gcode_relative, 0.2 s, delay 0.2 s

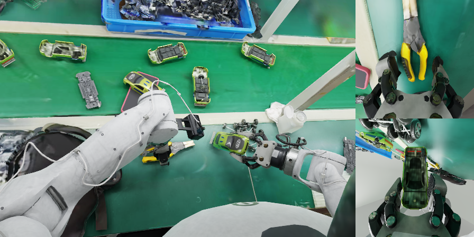R 339 -204 86, 53 68 -51, -85 36 -39, 57. L 355 5 16, -2 -22 -97, -99 -12 5, 73. Camera 96 186 851, 38 -26 -89, -13 -96 23

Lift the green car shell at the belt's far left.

T1 G91 G1 X-1.0 Y-5.2 Z8.6 A4.9 B-0.2 C-1.2 S17.1
T2 G91 G1 X31.3 Y33.2 Z15.0 A-5.1 B-0.8 C11.9 S73.6
